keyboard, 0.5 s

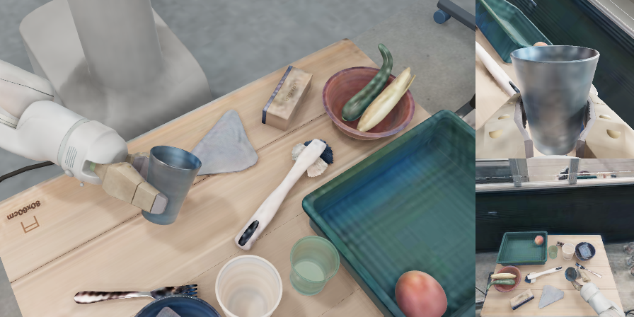R -102 601 328, 88 12 -45, -28 -64 -72, 72. Camera 707, 0 84 55, 100 0 0

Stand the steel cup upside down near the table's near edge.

> a75 r10 s20 k25 e10 j18 x11
